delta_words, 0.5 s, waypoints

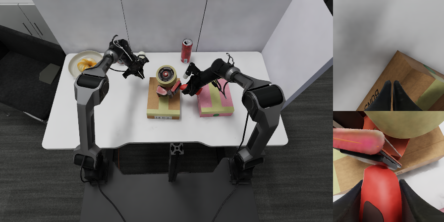R 97 807 533, -56 82 9, 37 16 91, 33. L -121 836 629, 33 94 1, 81 -29 51, 0. Camera 934, 1 89 46, 100 -1 0

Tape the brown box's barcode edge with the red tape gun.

R left 3 down 13 near 3 tipnear 11 ccw 10 tipleft 6 close 33
